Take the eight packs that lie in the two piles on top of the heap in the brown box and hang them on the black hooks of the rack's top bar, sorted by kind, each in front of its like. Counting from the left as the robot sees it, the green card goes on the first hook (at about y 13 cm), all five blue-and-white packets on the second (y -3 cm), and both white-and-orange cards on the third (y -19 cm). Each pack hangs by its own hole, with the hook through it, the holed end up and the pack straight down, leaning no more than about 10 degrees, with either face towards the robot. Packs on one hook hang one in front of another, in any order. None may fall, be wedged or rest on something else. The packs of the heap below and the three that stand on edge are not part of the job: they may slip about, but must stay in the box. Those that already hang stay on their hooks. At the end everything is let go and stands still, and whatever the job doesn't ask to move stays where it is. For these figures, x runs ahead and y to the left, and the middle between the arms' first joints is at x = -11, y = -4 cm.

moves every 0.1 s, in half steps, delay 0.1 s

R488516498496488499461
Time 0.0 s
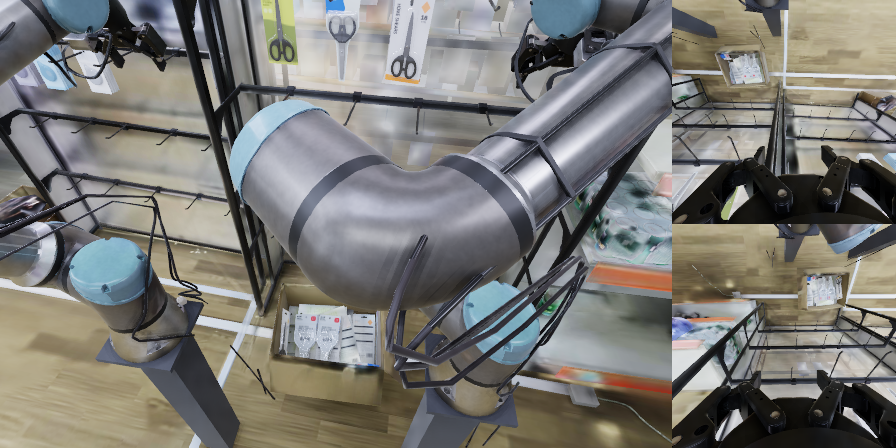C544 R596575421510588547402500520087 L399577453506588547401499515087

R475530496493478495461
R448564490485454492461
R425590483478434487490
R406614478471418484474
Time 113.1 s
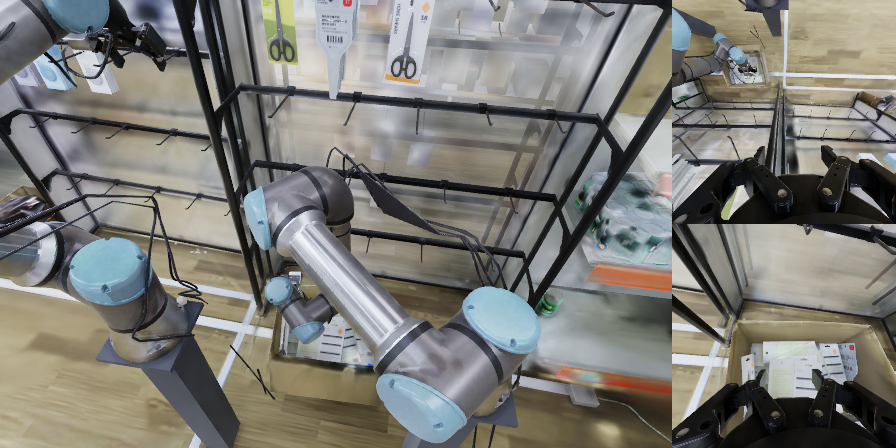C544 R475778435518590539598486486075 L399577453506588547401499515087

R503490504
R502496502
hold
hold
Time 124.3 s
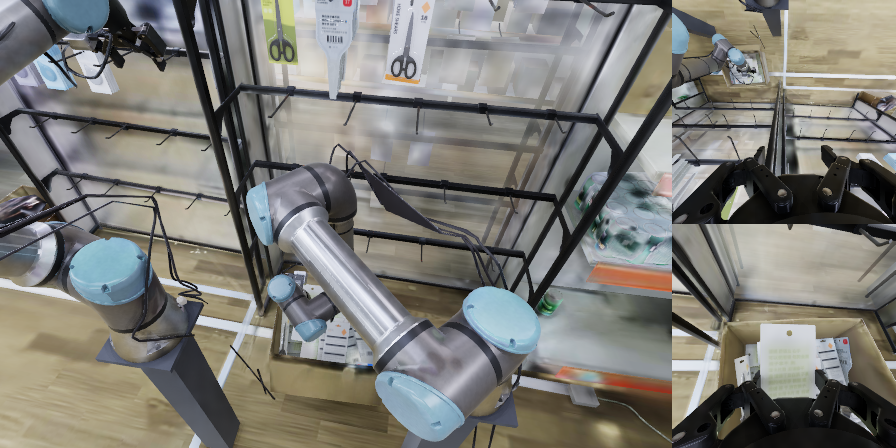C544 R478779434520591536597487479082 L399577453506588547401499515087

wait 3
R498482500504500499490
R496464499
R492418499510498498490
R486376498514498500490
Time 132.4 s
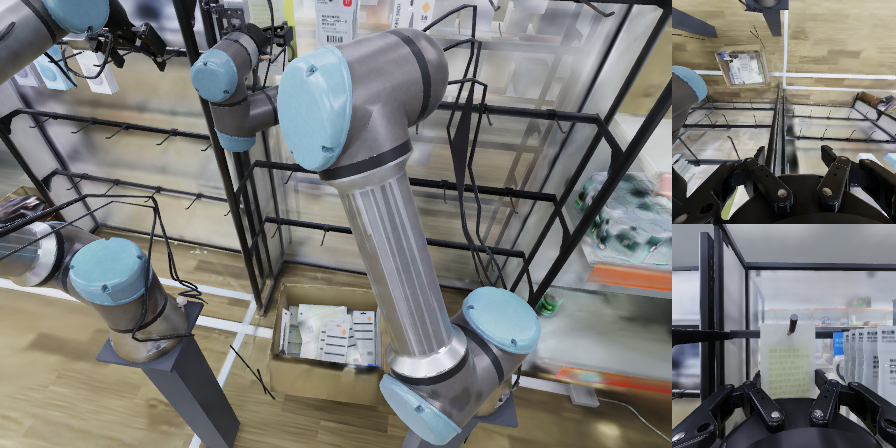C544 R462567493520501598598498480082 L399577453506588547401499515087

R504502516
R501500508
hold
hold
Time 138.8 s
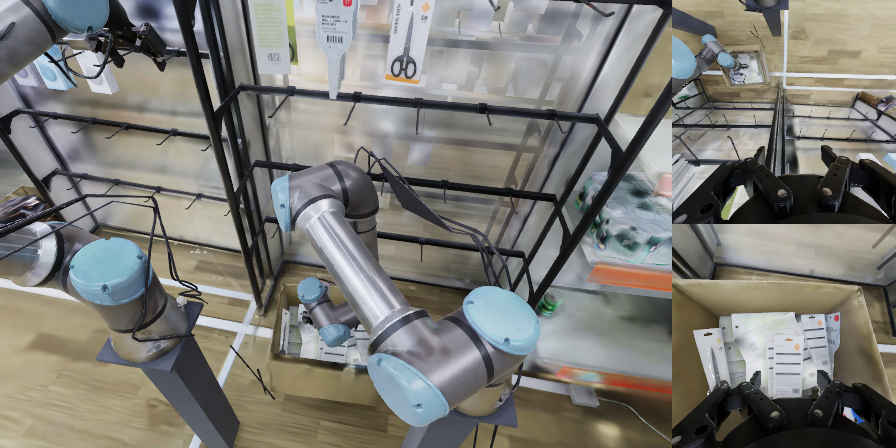C544 R494794421516597517598487484087 L399577453506588547401499515087

R498558490
R499532492
R501518494
R501510496
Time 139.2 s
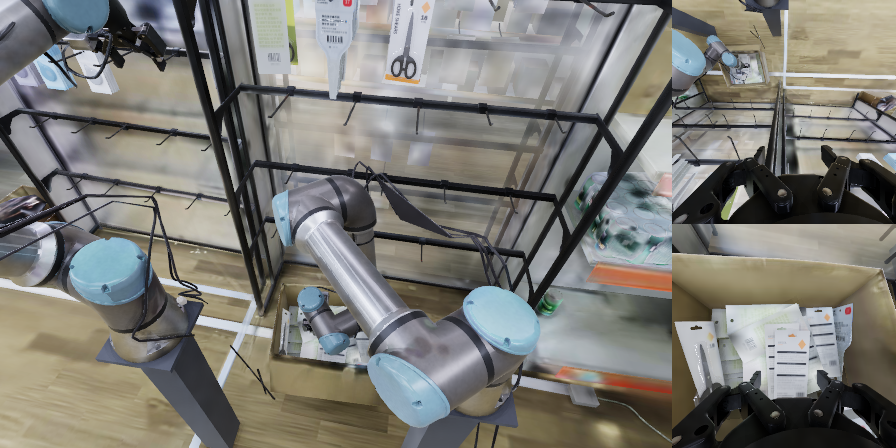C544 R494800420515597517598487484087 L399577453506588547401499515087

R501508496
R501506496
R502504498
hold
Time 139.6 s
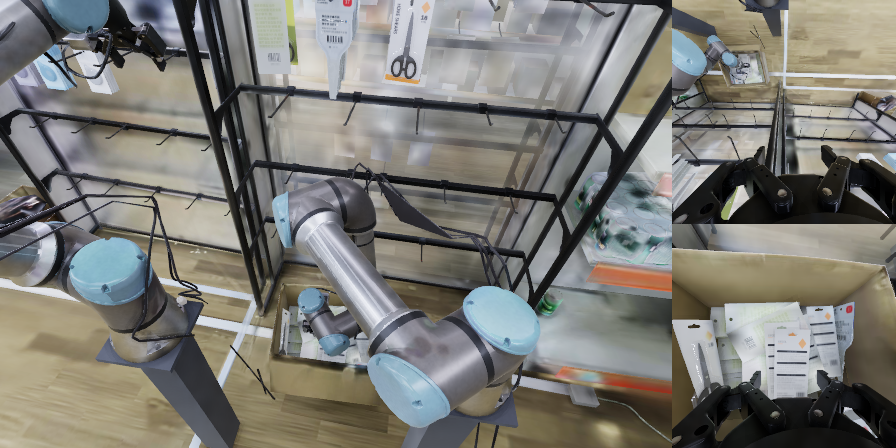C544 R494801420515597517598487484087 L399577453506588547401499515087

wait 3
R498512498501502494500
R495528495500502488500
R492556487500504474500
R489580479500504464500
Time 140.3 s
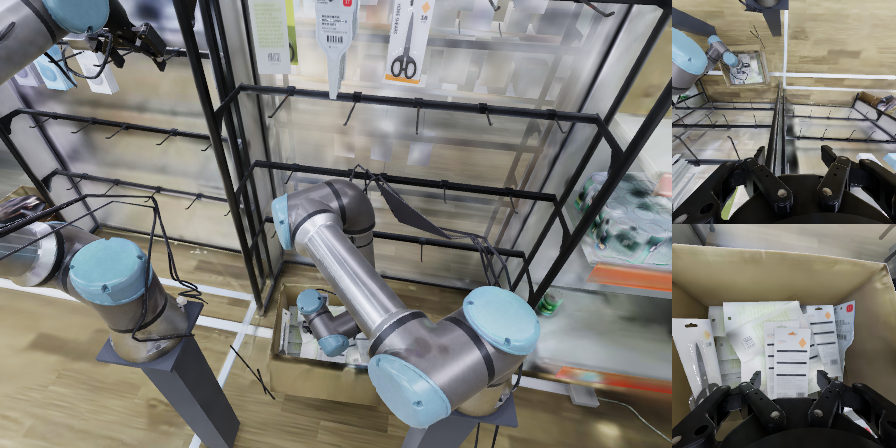C544 R494803419518597517597484484087 L399577453506588547401499515087

R488598476502504457500
R488606474503504453500
R491596479502504459500
R494584487501502467500
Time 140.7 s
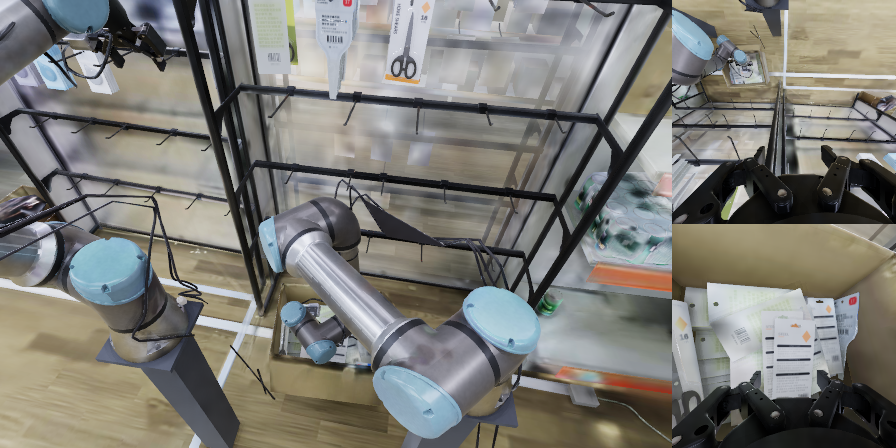C544 R492815417536592517593467482087 L399577453506588547401499515087

R497568494501502478500
R502558502500500488500
R505546505501500494500
R507536505
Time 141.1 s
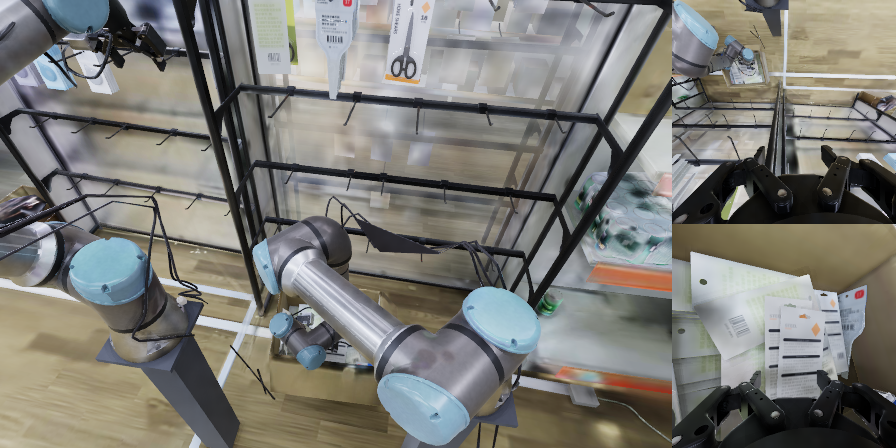C544 R492823416543589517590460481087 L399577453506588547401499515087

R510524502
R516514502
R522506501
R529502502
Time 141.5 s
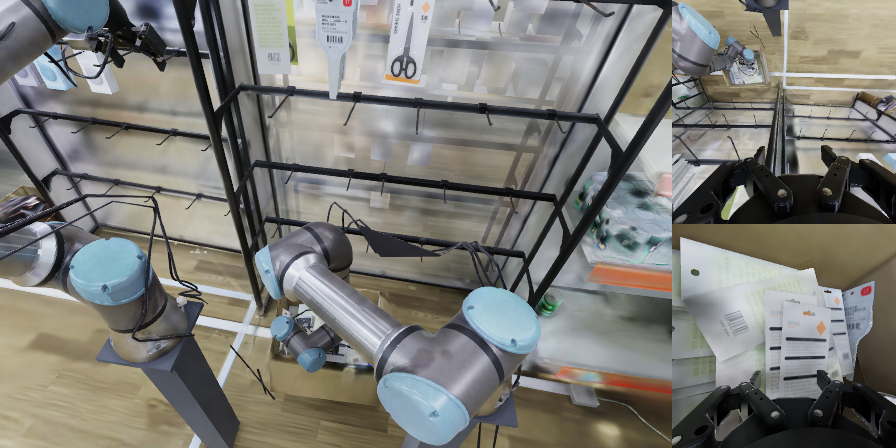C544 R493826416544588517589460481087 L399577453506588547401499515087

R535500501
R540498500
R544496499
R546496499
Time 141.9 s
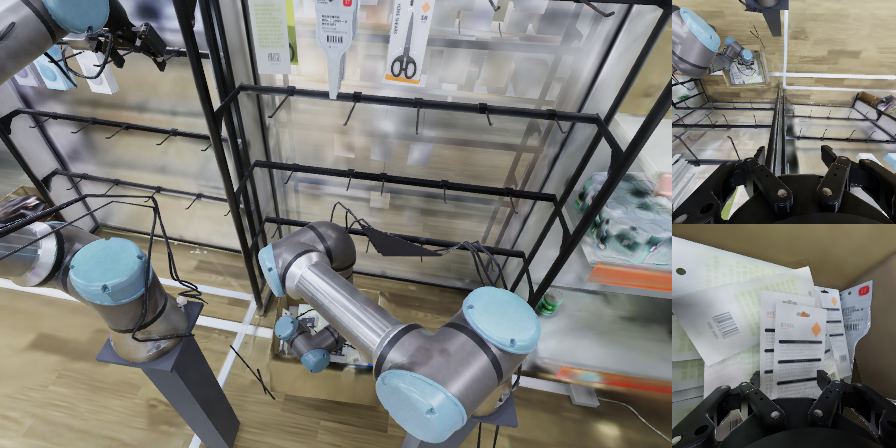C544 R497826417544588517589460481087 L399577453506588547401499515087

R546494499
R546494499
R546492499
R546492499
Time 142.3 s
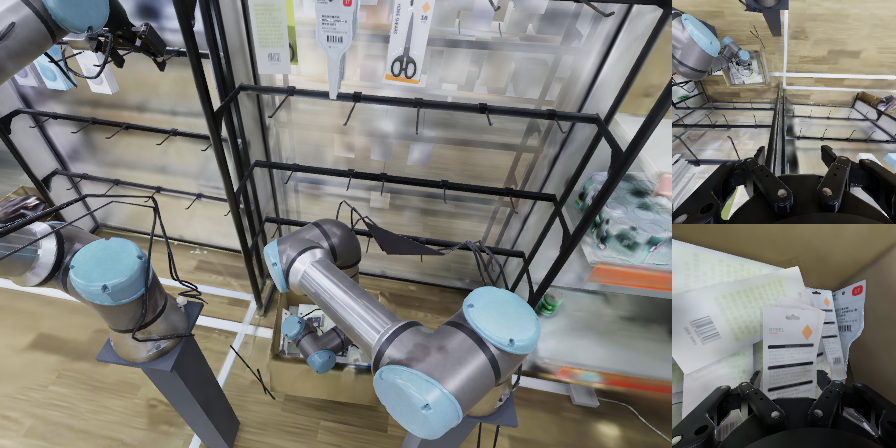C544 R503825417544588517589460481087 L399577453506588547401499515087

R544492499
R544492499
R526488496
R509486495
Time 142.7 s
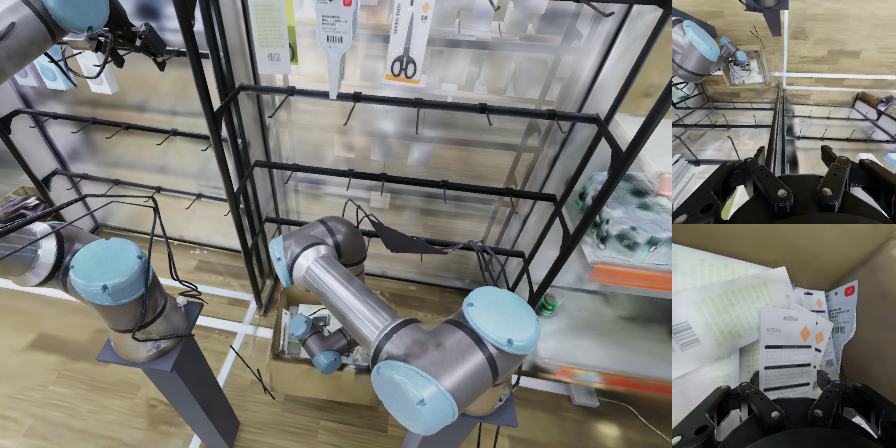C544 R508824417544588517589460481087 L399577453506588547401499515087

R494468489500500502500
R484448488501500506500
R490446498508502529500
R499450506514502550500
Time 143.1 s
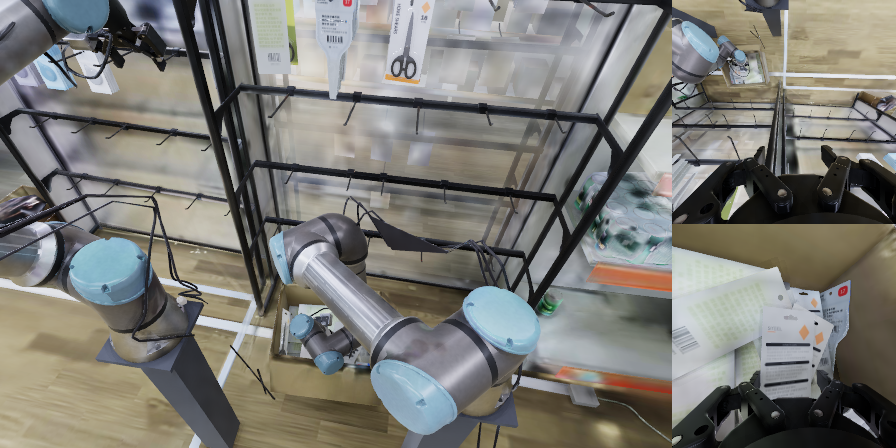C544 R508821415542589517590461481087 L399577453506588547401499515087

R513460516519504572500
R522464525521504586500
R528470524524504589500
R530470524524502591500
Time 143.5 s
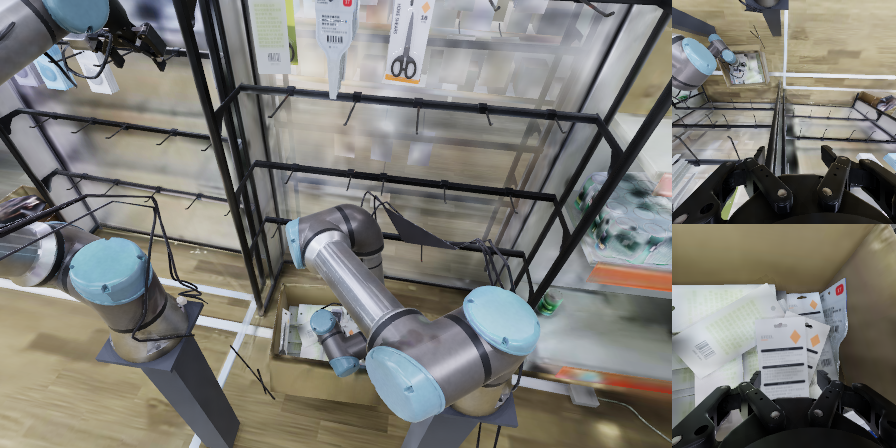C544 R509817417514596523597492477087 L399577453506588547401499515087

R526472522522502578500
R521474519520502564500
R514480512515502544500
R507486507508500527500
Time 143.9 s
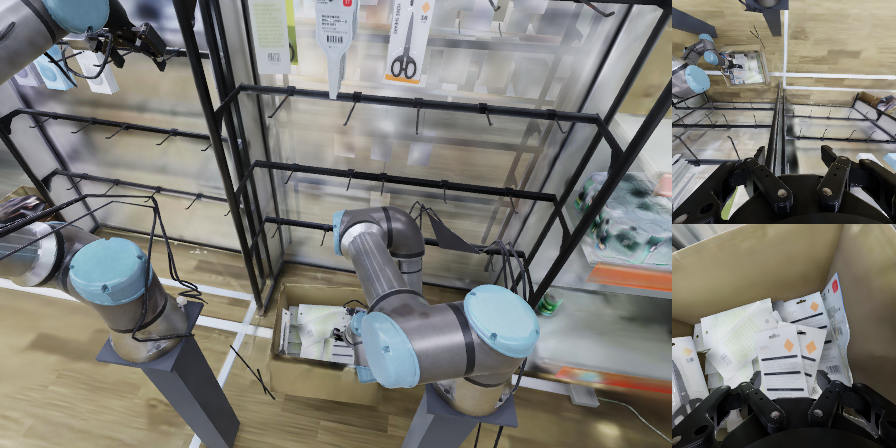C544 R512814420484594531594524476087 L399577453506588547401499515087

R505492503504500516500
R502496500501500508500
hold
hold
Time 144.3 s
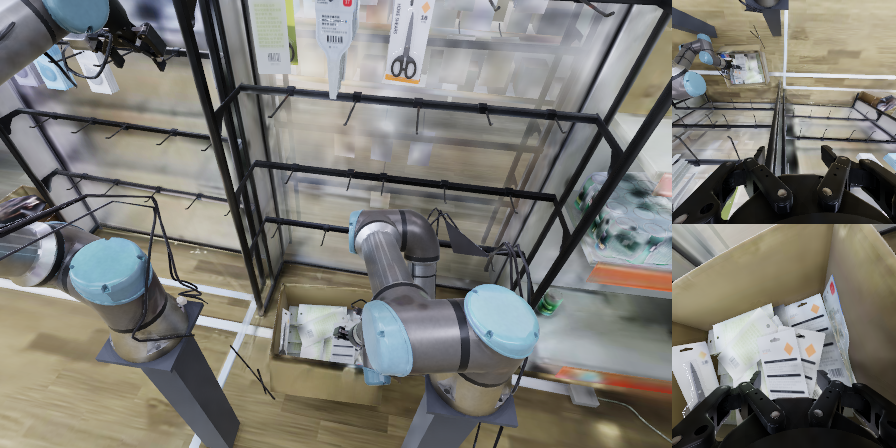C544 R513813421478592533592531477087 L399577453506588547401499515087

hold
hold
hold
hold
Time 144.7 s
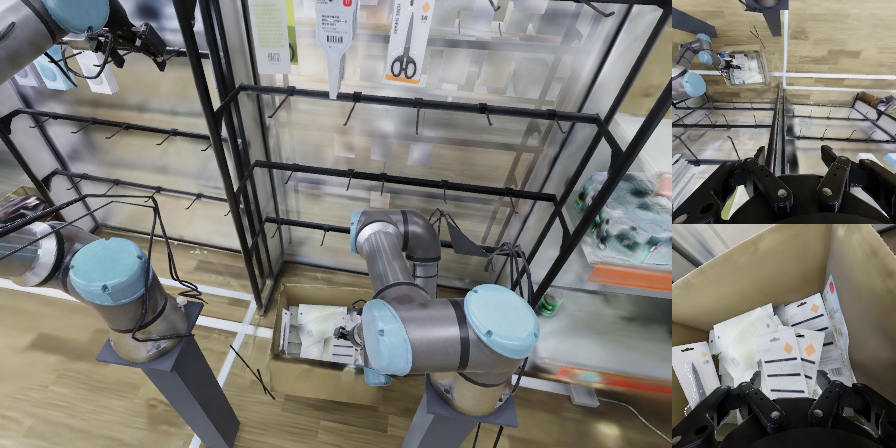C544 R513813420477592533592531477087 L399577453506588547401499515087

R497502505498498488500
R491504509495498479500
R485508519489496457500
R476510530484496438500
R471510537480494424500
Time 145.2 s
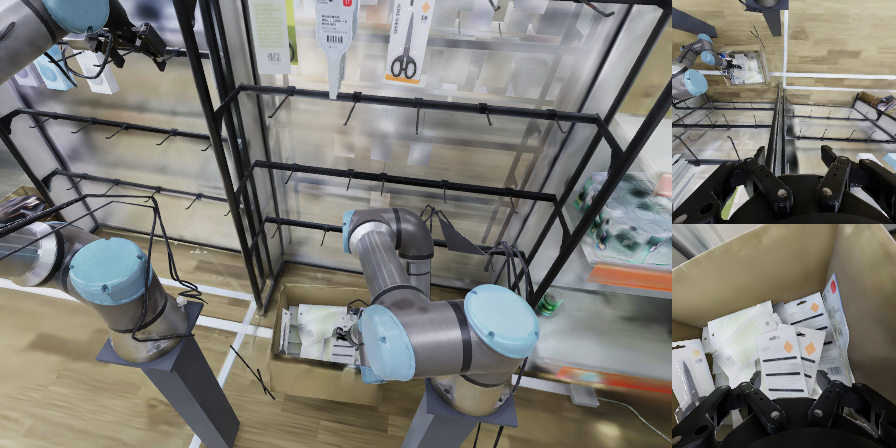C544 R512815421488595529595519477087 L399577453506588547401499515087

R466508540479492414500
R468508539482492420500
R471508537485492429500
R481514531490494451500
